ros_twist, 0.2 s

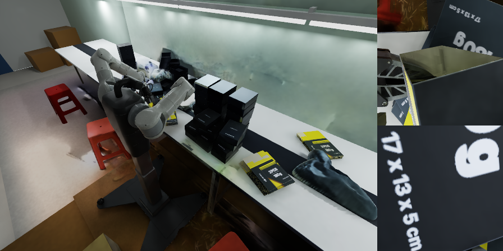R 322 201 60, 14 59 -80, 97 -23 0, 0. L 326 294 151, -2 -54 -84, 2 84 -54, 80. Camera -295 -755 974, 52 52 -67, 69 -72 -1

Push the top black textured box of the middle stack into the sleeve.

right_twist: {linear: {x: 0.000, y: 0.000, z: 0.000}, angular: {x: 0.00, y: 0.00, z: 0.00}}
right_gripper: {position: 0.000}
left_twist: {linear: {x: 0.001, y: -0.003, z: 0.002}, angular: {x: -0.01, y: 0.00, z: 0.01}}
left_gripper: {position: 0.080}
